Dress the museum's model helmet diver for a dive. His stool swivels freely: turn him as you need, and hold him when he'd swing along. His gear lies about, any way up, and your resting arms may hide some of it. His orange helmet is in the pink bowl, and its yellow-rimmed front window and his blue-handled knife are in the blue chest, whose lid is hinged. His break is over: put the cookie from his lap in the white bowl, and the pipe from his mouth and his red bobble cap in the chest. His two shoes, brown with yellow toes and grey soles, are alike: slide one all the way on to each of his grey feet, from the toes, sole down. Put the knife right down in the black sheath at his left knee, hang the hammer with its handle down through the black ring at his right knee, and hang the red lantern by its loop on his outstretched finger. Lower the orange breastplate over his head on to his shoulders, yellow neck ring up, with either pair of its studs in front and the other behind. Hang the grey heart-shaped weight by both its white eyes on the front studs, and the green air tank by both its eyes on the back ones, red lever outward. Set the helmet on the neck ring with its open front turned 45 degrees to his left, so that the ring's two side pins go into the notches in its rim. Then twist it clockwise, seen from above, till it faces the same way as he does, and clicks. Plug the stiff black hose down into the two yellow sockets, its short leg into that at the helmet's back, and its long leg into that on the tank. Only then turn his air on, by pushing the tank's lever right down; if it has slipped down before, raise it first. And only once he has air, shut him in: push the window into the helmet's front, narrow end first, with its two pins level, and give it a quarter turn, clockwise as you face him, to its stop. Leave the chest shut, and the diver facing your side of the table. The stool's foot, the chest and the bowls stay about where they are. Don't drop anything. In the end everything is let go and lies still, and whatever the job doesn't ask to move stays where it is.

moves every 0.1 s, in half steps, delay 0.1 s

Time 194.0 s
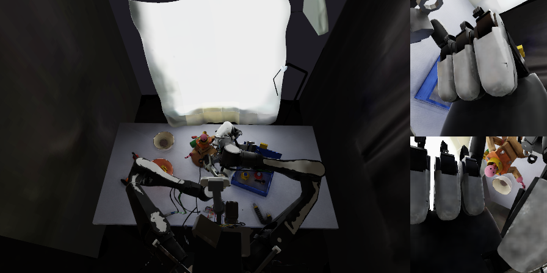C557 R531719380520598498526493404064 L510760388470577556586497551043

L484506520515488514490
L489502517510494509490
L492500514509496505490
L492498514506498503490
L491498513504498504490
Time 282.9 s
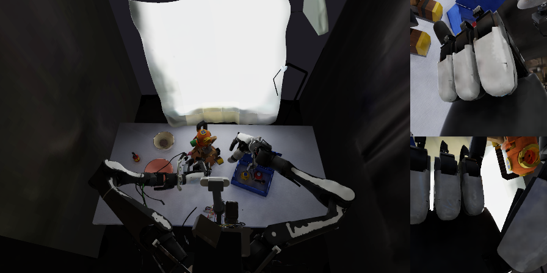C557 R528746385415553495486468406060 L489761382520568571596499473061

L490482488
L493496502
hold
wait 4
L480504489488492492500
L460508479475484485500
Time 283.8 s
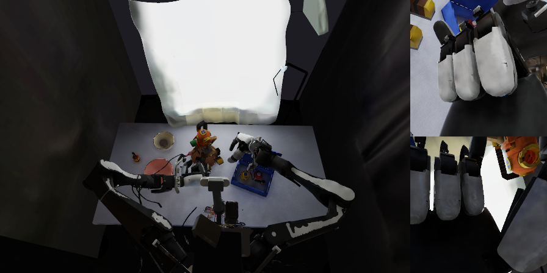C557 R528746385415553495486468406060 L487759380520568570597498474061

L447508478471480481500
L443504482472478480500
L437502491474476481500
L435502494475474483500
L431500501477472484500
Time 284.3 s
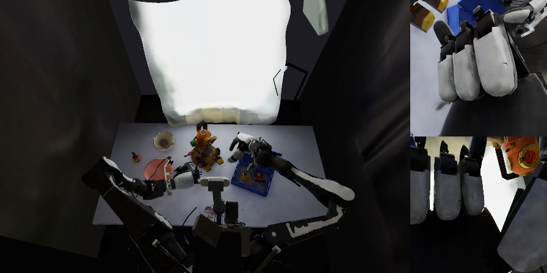C557 R528746385415553495486468406060 L474762376520580556598480494061

L427500506475472483500
L425498513477474484500
L423498519480474484500
L448496518490484491500
L450496519488484492496
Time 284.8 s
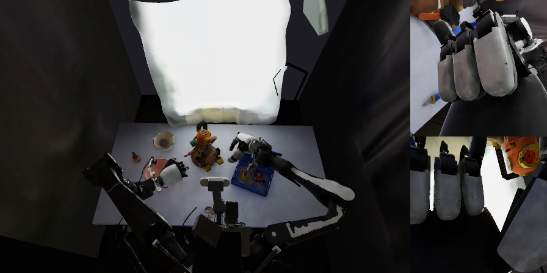C557 R528746385415553495486468406060 L458762378521588543592468522061

L441498522481480485500
L448498520487484491500
L446494526491486492500
L439496528482484487500
L446496526487486491500
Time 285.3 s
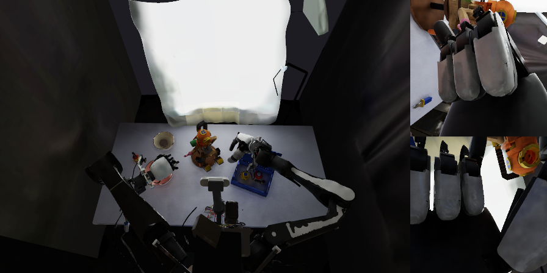C557 R528746385415553495486468406060 L446763381526591532584462539061

L442494533490486493500
L440496532484484488500
L442496531487484491500
L439498534488484492500
L438500535484484488500
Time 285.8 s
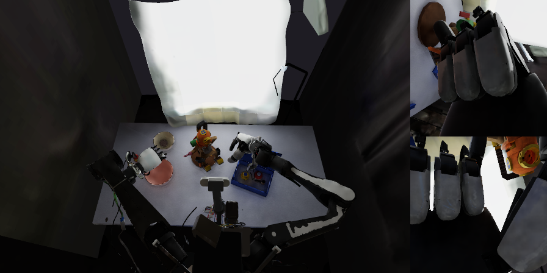C557 R528746385415553495486468406060 L431762389532592522572461557061

L438500535487486491500
L436500536486484492495
L435504535484482491495
L439504534487484493500
L438504535486482492500
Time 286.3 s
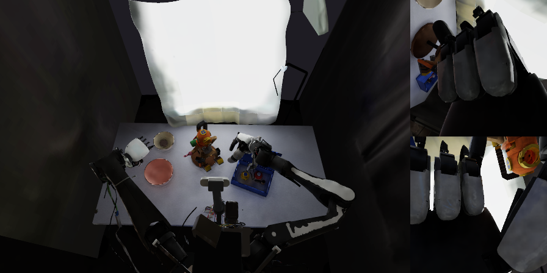C557 R528746385415553495486468406060 L418761396538591515560463571058

L435506535481478488500
L449506529487482493500
L450508527488482492495
L449514526481478485495
L443524523478472485500
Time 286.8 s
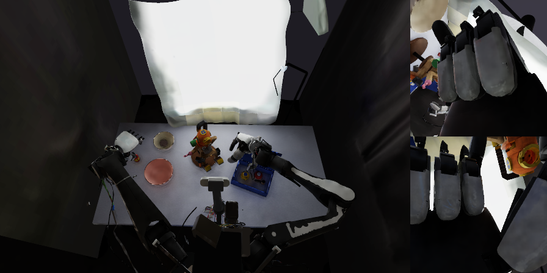C557 R528746385415553495486468406060 L404762404548588507541470586054

L448528520478472485500
L461540510475472485500
L465548503474474487500
L476550497477476487500
L481548494481478491500
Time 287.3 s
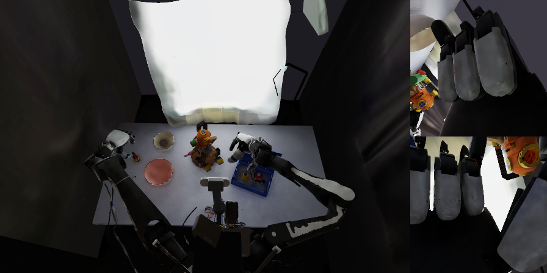C557 R528746385415553495486468406060 L395769407557582503518483597054

L490542491484482491500
L497526494490490493500
L498520496493494496500
L501520496493494496500
L501520496493494496500
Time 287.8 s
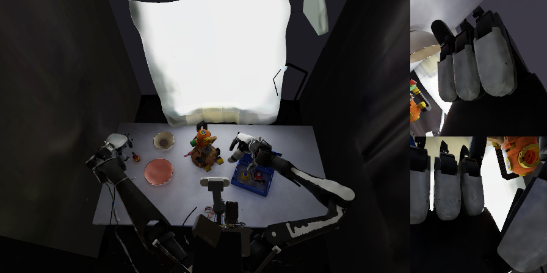C557 R528746385415553495486468406060 L392776405561579502506493600054

L501522496493494496500
L501520496493494496500
L501520496493494496500
L501518496496494496500
L503512497
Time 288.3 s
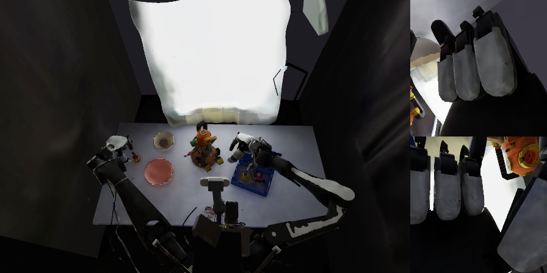C557 R528746385415553495486468406060 L392780404563577501501499600054

L504508498
L503504500
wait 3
L513514501
L520524499
L524528498
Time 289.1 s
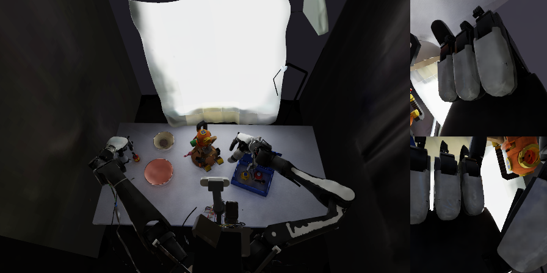C557 R528746385415553495486468406060 L393782405564577501500499600054

L521526495
L515520495
L511516497
L511514497
L513514498
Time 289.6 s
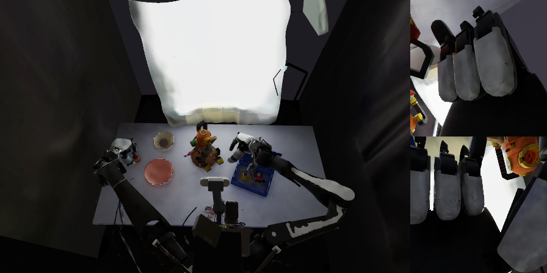C557 R528746385415553495486468406060 L396786404564577501500499600054

L513514498
L513514498
L508510497
L506506497
L501502499499500499460
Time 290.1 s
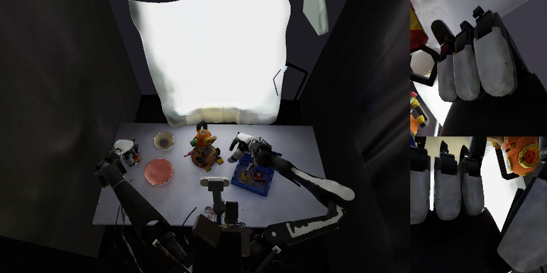C557 R528746385415553495486468406060 L398788404564577501500499600054

L501502499499500499460
L501502499499500501460
L501502499499500501477
L500500500500500500477
L500500500500500500477
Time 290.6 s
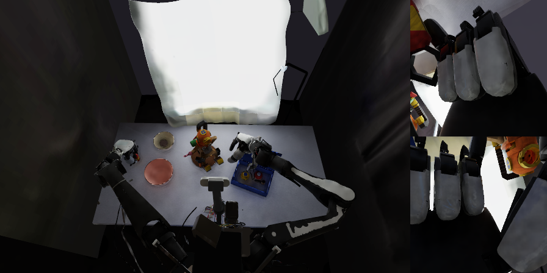C557 R528746385415553495486468406061 L398789404564577501499499600028

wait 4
L499484499
L499468499
L499442499
L496418504
L518424516506498500490
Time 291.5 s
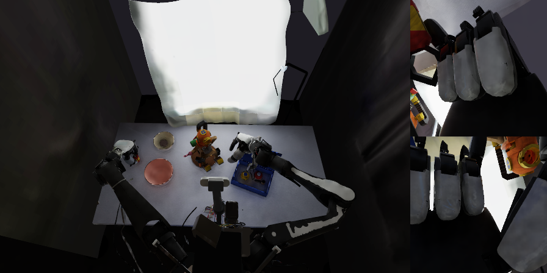C557 R528746385415553495486468406061 L400785402565576499499502600028

L543440524508496500490
L570462518510494495490
L580474508508494491490
L577482503507492490490
L573476497507494493490
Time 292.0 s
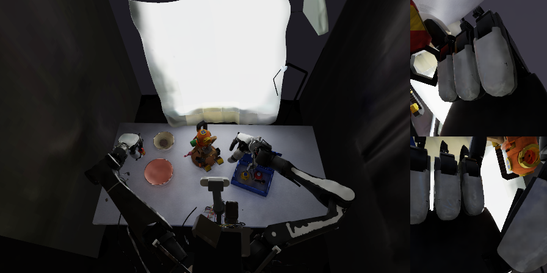C557 R528746385415553495486468406061 L413775405566575506496495600028

L573468494507494493490
L571464494507494493490
L572472496504496493490
L578480498500500492490
L576484500498502490490
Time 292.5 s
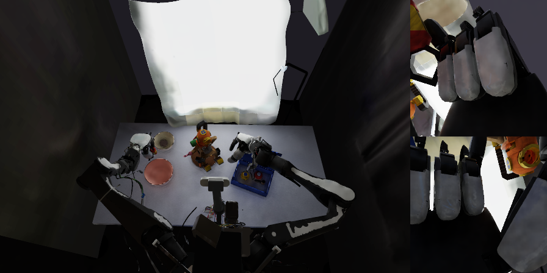C557 R528746385415553495486468406061 L428770404567574511494491599028

L576488497498504493490
L576490494498504493490
L578490493498504493490
L576494480497504494490
L577494467
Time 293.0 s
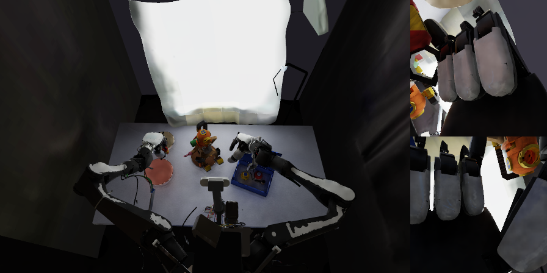C557 R528746385415553495486468406061 L444768404568573508497492600027

L572496463
L562496456496500499490
L546498456493498502490
L541500456492498500490
L533498465
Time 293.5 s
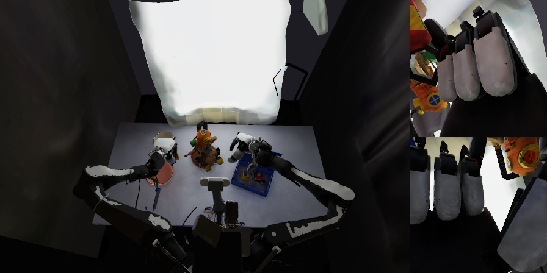C557 R528746385415553495486468406061 L458768394567574503499496600027

L524496474497498500490
L519498482
L518498489497498500490
L517500491
L518500492497498500490
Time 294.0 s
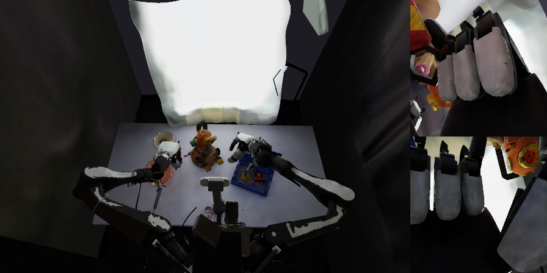C557 R528746385415553495486468406061 L462768389565576502498499600027

L517500491
L519500491497500500490
L515500492
L511500497
L506500500
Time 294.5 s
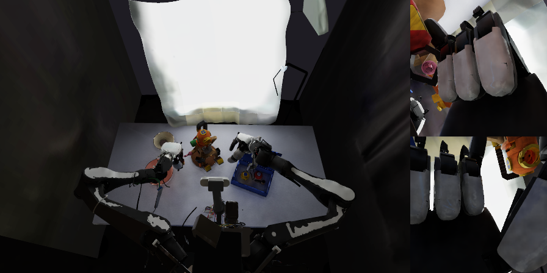C557 R528746385415553495486468406061 L465768387564577501498500600027

hold
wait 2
L504498504500498497490
L509498508
L512498508
L513500509
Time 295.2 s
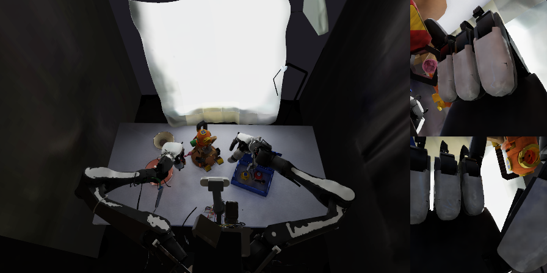C557 R528746385415553495486468406061 L467768388565576501498500600027

L514500508
L513500507
L513500507
L513502509
L513502509
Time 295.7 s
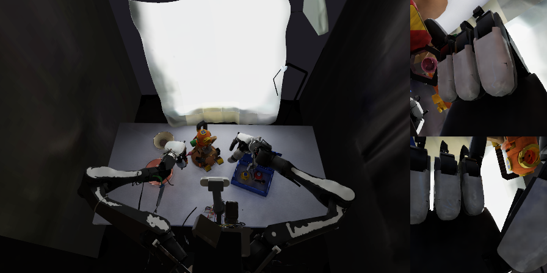C557 R528746385415553495486468406061 L470768390565576501498500600027

L514504508
L513504507
L512504508
L507508507
L503514503
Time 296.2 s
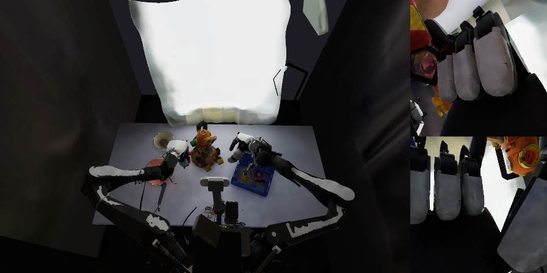C557 R528746385415553495486468406061 L472769391565576501498500600027

L500514500
L499510499
L499504501
hold
hold
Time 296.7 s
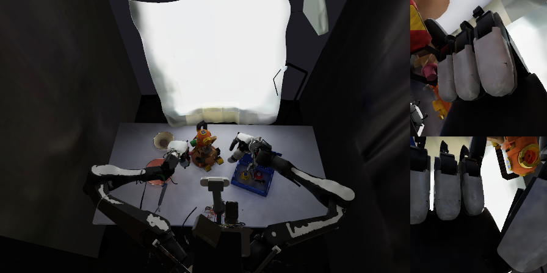C557 R528746385415553495486468406061 L473771391565576501498500600027

L499502499500500500526
L499502499500500500526
L500502500500500500522
L500500500500500500512
L500500500500500500508
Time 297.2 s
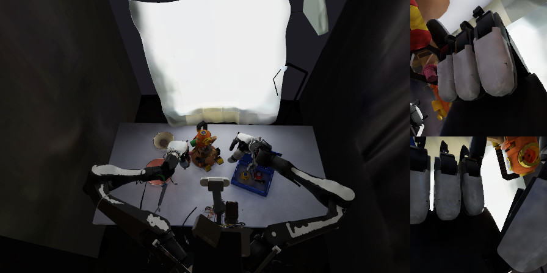C557 R528746385415553495486468406061 L472771391565576501498500600040

L500500500500500500506
L500500500500500500505
L500500500500500500505
hold
L492490500
L482478499
L467458500
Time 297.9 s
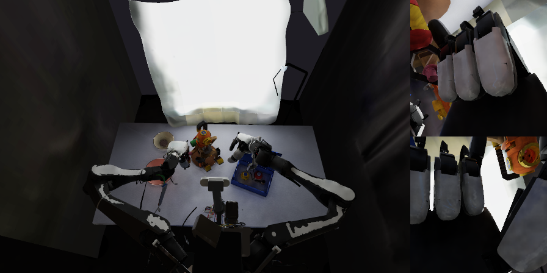C557 R528746385415553495486468406061 L472770391565576500499501600043

L448440503
L459456506
L476478505
L490494502
L503498497
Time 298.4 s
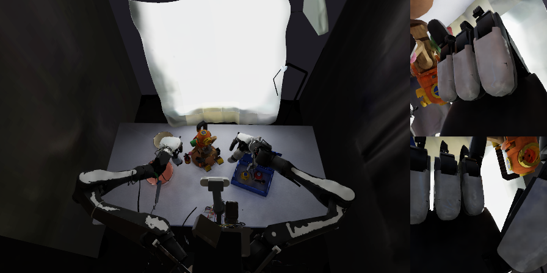C557 R528746385415553495486468406061 L464762392565576502497500600044

hold
hold
hold
hold
R513520482504508493500
R526542466505518486500
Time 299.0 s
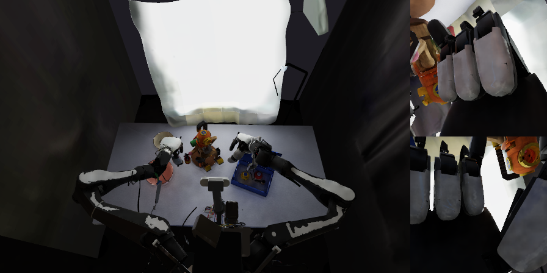C557 R528746386415553498483470406061 L465762392565576501498500600044

R530548459504514481500
R535552462503516479495
R543554469506520479495
R538548470504516481500
R539550473502514483491
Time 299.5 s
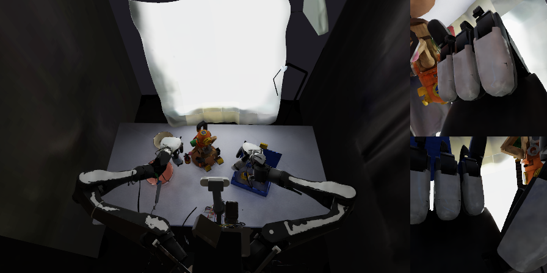C557 R537758379425565514464478409061 L465762392565576501498500600044

R543552477505516483491
R546554477505516480493
R541554476504514481494
R537550480505514483495
R533544482505512486500
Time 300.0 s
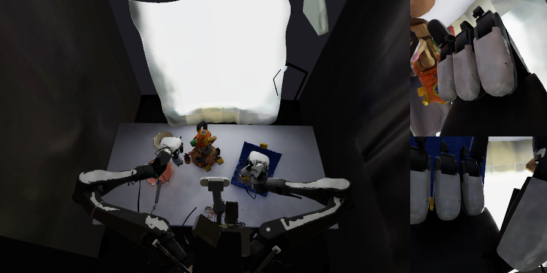C557 R548769375437572529448489415051 L465762392565576501498500600044

R525536485504510487500
R518530489504508490500
R512526492504506493500
R510522495503504494500
R508520497501504496500
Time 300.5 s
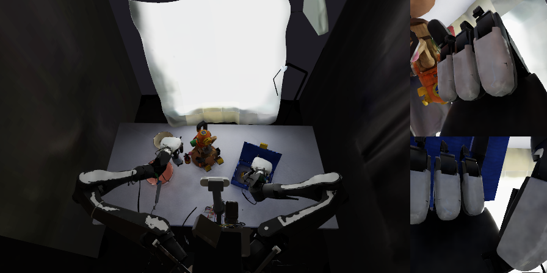C557 R552775373444575535442496418050 L465762392565576501498500600044

R507516498501504496500
R508516497503504494500
R506514497503504494500
R506514497
R501508499
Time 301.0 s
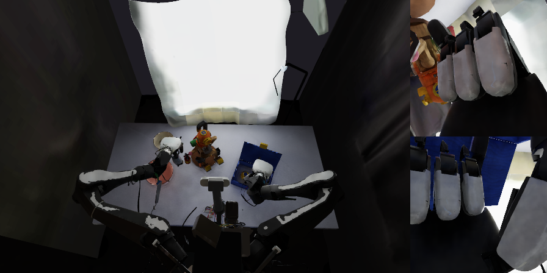C557 R554778373449577539439499421050 L465762392565576501498500600044

R501504499
hold
hold
R490510507500502500495
R482516513500502500495
R482514511
